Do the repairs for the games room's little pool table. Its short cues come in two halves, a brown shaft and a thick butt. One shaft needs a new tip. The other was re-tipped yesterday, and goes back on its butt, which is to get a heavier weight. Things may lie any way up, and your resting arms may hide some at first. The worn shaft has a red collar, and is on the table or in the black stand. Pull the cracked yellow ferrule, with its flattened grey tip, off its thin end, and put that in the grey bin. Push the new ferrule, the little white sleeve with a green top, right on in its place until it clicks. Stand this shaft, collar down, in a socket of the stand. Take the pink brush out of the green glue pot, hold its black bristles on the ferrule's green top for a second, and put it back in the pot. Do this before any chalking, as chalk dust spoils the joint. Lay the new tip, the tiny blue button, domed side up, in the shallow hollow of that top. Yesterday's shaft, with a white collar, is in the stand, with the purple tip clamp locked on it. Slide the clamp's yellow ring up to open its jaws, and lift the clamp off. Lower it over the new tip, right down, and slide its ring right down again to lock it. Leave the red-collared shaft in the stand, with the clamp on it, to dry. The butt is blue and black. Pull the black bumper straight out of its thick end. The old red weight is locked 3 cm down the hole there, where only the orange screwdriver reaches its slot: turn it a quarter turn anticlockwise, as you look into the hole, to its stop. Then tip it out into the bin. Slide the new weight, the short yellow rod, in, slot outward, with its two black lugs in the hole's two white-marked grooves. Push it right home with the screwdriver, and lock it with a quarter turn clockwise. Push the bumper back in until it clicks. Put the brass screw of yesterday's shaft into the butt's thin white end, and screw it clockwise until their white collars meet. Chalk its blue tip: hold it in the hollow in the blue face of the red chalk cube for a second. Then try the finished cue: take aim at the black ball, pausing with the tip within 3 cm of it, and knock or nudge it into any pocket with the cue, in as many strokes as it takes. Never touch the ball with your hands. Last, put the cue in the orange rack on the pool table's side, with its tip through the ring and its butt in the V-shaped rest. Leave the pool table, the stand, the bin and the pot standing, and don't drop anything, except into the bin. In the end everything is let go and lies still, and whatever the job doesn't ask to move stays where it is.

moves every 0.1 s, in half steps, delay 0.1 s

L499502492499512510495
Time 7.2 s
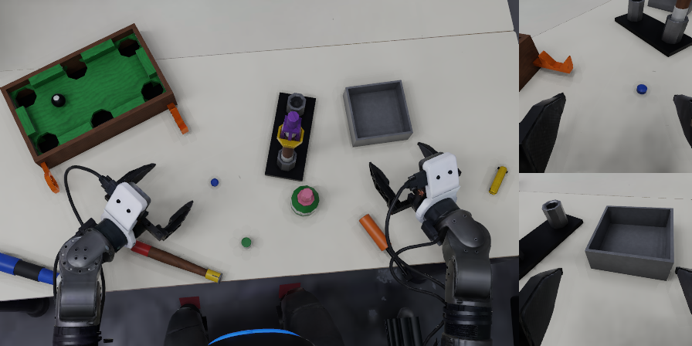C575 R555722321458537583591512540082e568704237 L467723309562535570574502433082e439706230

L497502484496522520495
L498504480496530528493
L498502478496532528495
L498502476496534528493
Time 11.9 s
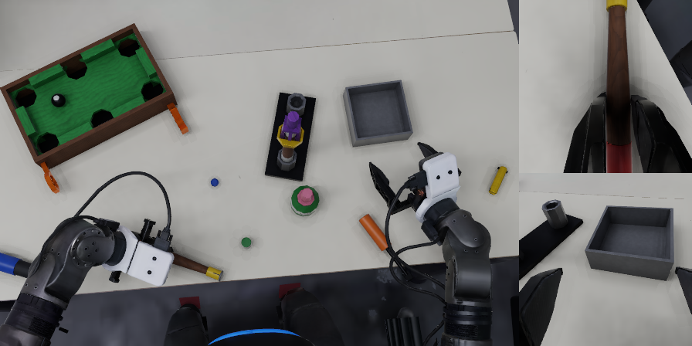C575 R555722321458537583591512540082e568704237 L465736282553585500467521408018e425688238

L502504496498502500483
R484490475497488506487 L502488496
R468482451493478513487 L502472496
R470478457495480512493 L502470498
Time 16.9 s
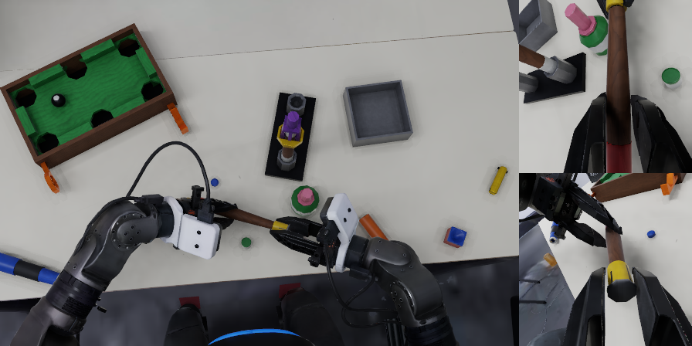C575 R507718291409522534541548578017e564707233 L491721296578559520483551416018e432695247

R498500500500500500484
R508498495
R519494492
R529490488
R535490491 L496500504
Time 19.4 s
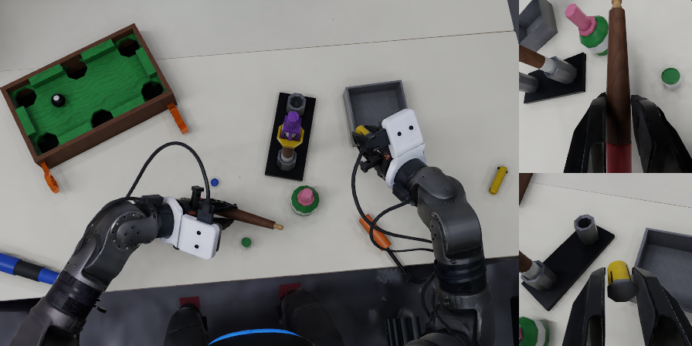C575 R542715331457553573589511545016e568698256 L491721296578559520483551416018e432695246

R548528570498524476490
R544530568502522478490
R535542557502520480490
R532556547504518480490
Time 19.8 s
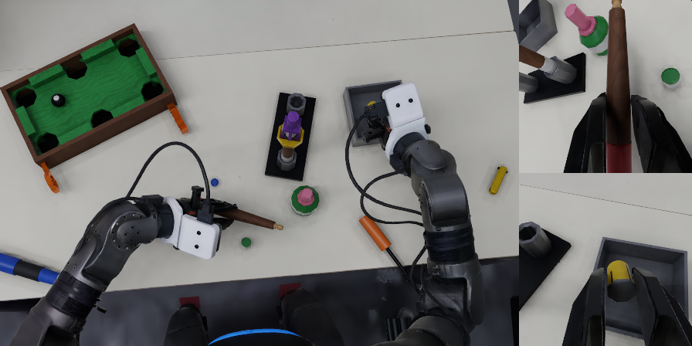C575 R547722342472559576594501534016e564697263 L491721296578559520483551416018e432695246

R523538532503514484490
R516528521505508490490
R509524515506502497490
R507514513506500499490
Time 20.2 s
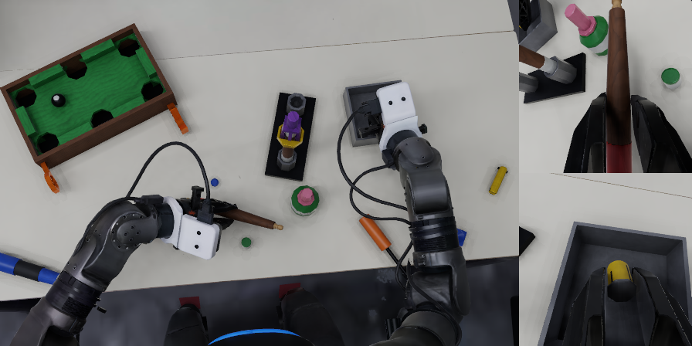C575 R550731345480560577596495528016e561698265 L491721296578559520483551416018e432695246

R507500509
R503490508504500498514
R503486508504500498514
R503486508504500498511
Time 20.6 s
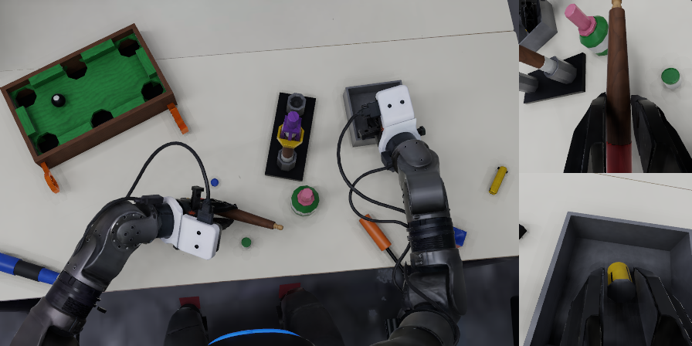C575 R550733345480560577596495529028e561699264 L491721296578559520483551416018e432695246

R503486508
R503488508
R501490506
R504492504
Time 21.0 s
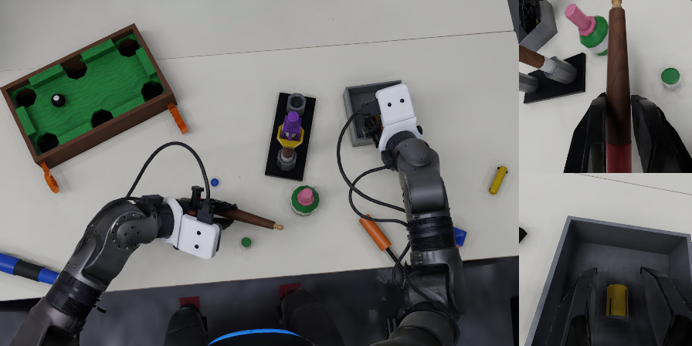C575 R550732345480559578596494529029e561698265 L491721296578559520483551416018e432695246

R504466502 L493496511498492498490
R502436500 L484494525494484497490
R500428498 L479492530494480496490
R496436476500490498500 L469492533492480495490
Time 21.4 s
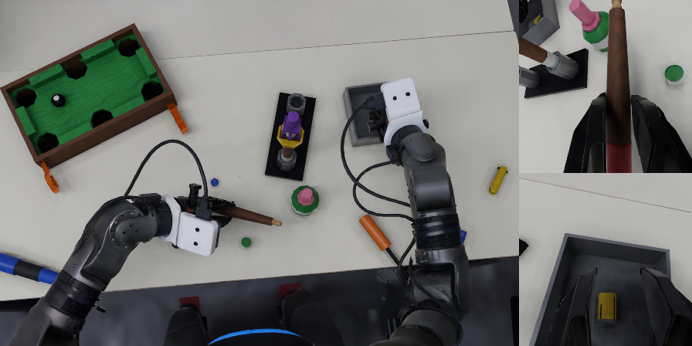C575 R551723346481559579596493529029e563696264 L490721298577559523488549414018e432695246

R500442456503482494500 L463492537494480496490
R499438444505474492500 L457492538492478495490
R493458459502482498500 L470492527496484496490
R482472454502482500500 L483494517498492498490
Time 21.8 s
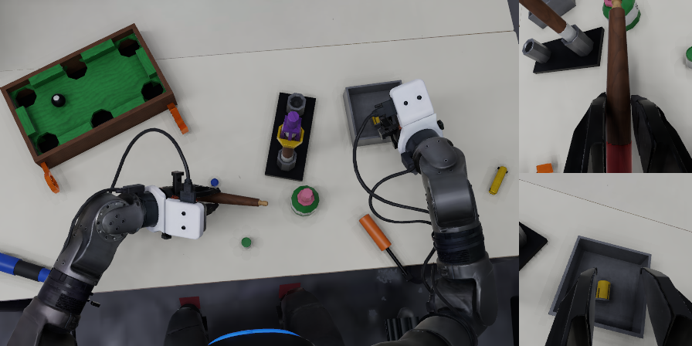C575 R552713339476558578591487539029e569694260 L484721304576559529498546411018e432695247

R473484439502480500500 L493494507
R470480423502476498500 L497496506
R475480446502482500500 L497494506
R470488447504484502506 L499494506
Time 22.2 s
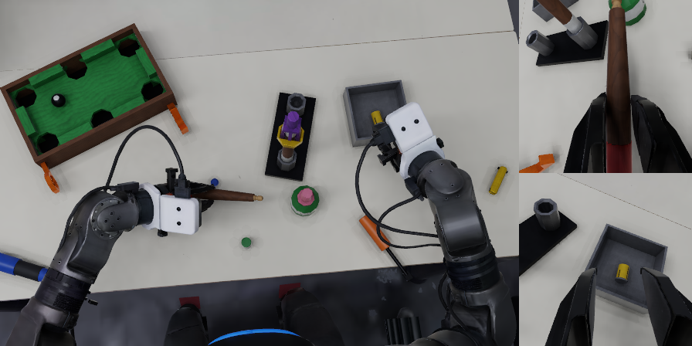C575 R548711328466558574586486550029e573694253 L483721304575559529499546411018e431694247

R465500441502484502506 L500496504
R460504428502482502500
R468498449502486502500
R466506449502488504500
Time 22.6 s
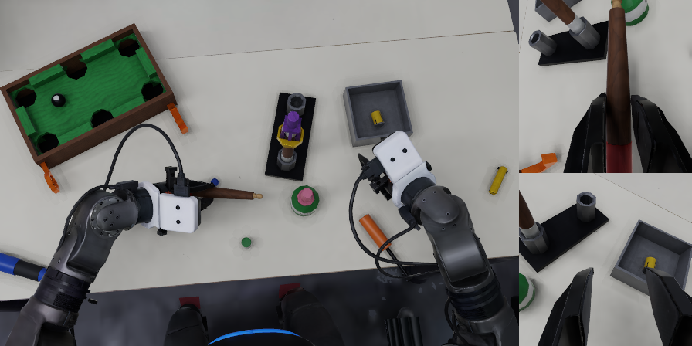C575 R542711317459557571580485558035e575695246 L483720304576558530500546411018e431694247

R461512444501486506500
R452518434501484506500
R464508453504488504500
R462512455502488504500
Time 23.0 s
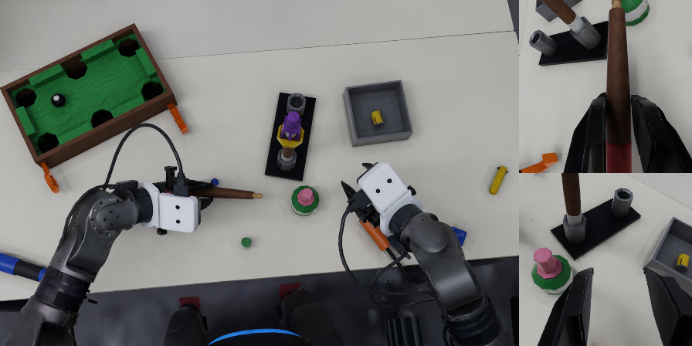C575 R534713308451555568575487565035e574697239 L483720305576558530500546411018e431694247

R458522448501486506500
R449530437499484508500
R460522454499488506500
R456520456501486506500e501494468
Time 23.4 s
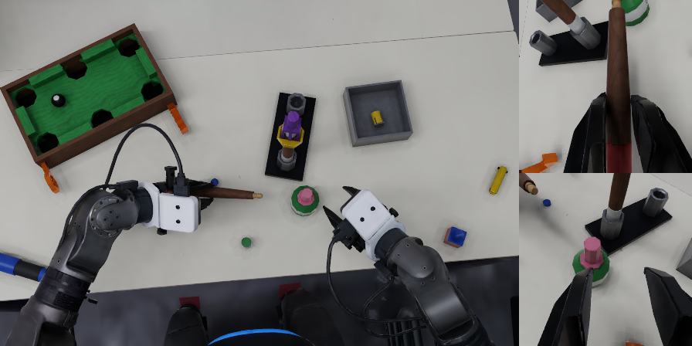C575 R527716300444552564570488571035e574697232 L483720305576558530500546411018e431694247

R450528452501486508500e499492466
R441536441499482510500
R454524456499486510500
R451530460499486512500
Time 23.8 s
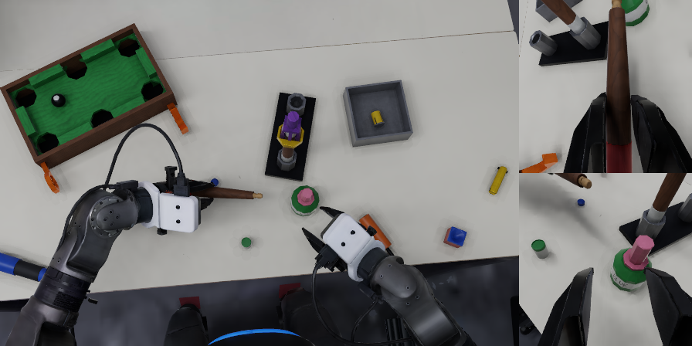C575 R519720292436548560563490577035e573697227 L483720305576558530500546411018e431694247

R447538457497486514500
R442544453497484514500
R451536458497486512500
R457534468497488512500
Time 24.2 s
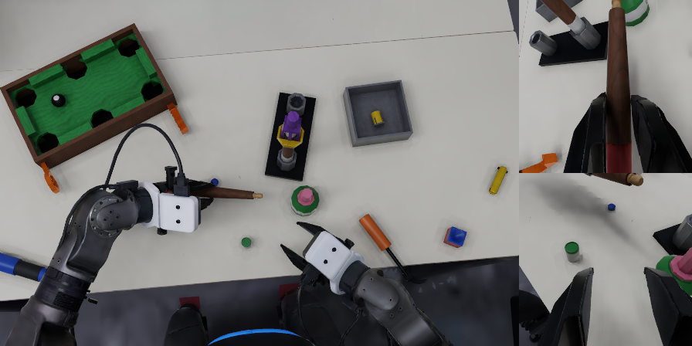C575 R511725287428543555557492581035e571699225 L483720305576558530500546411018e431694247

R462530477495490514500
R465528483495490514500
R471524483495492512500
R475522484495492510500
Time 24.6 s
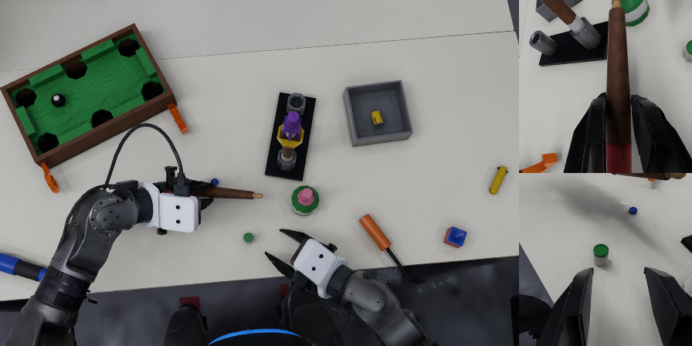C575 R506728286423538551553495584035e568702225 L483720305576558530500546411018e431694247

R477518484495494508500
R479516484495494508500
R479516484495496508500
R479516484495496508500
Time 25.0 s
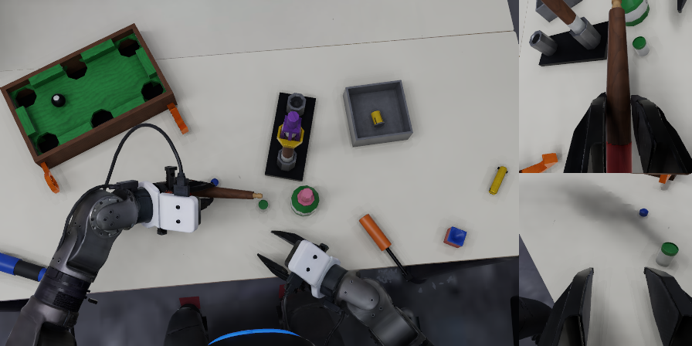C575 R503730286420535549551496586035e566703226 L483720305576558530500546411018e431694247

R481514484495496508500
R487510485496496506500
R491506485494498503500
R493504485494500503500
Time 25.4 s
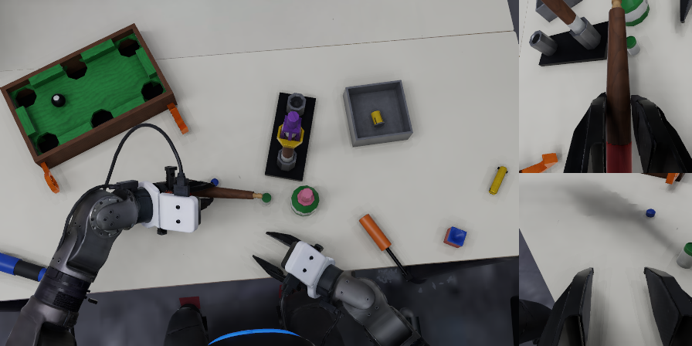C575 R502731286419533547549497587035e565704227 L483720305576558530500546411018e431694247

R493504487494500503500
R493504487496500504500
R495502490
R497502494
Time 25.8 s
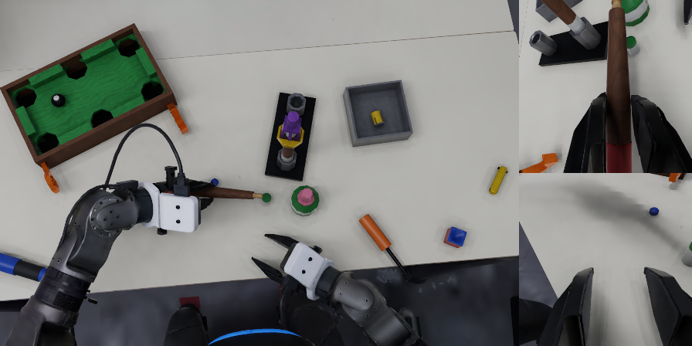C575 R501732284418534547549499587035e565704226 L483720305576558530500546411018e431694247

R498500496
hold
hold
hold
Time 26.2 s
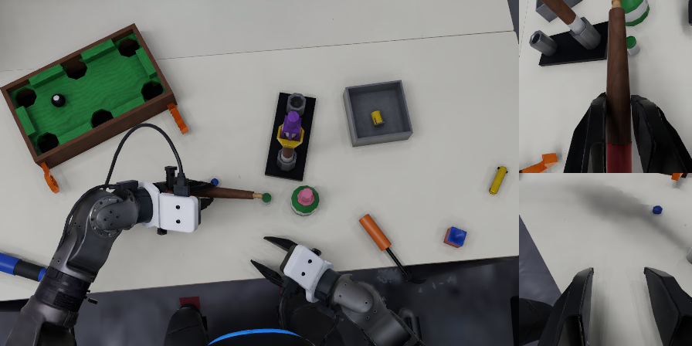C575 R501732284418534547549500587035e565704227 L483720305576558530500546411018e431694246

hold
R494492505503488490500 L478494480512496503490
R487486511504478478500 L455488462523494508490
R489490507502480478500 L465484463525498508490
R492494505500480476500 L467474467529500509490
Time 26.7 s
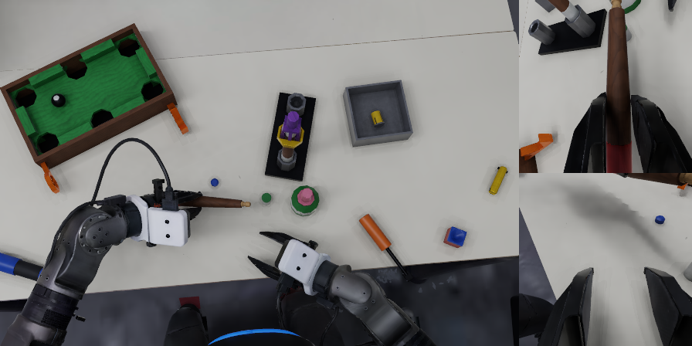C575 R499729286417539540541493591035e566704232 L477720299572558537501552415018e428692238

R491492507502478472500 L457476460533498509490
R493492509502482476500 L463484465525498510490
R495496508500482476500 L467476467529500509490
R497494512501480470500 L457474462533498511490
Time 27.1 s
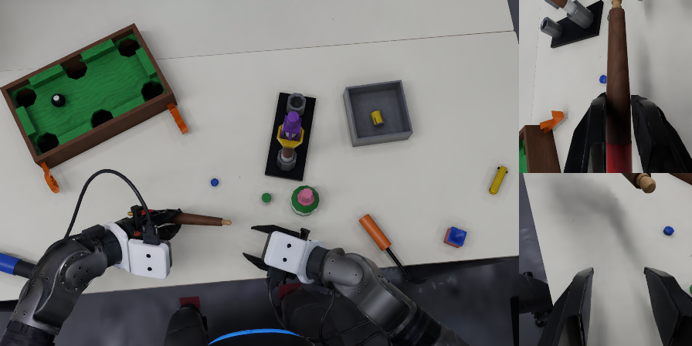C575 R497728286418549530527487595035e567704242 L470717294569555547501565424018e424686228

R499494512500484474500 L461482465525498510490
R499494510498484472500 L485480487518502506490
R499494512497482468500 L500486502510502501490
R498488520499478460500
